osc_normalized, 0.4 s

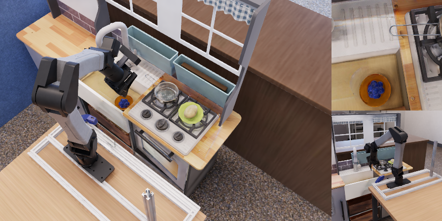R 270 95 47, 42 -9 -90, -16 -99 3, 47. Camera -163 -485 982, 43 34 -84, 63 -78 0

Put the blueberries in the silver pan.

[0.001, 0.071, -0.057, 0.001, 0.005, -0.004, -0.26]
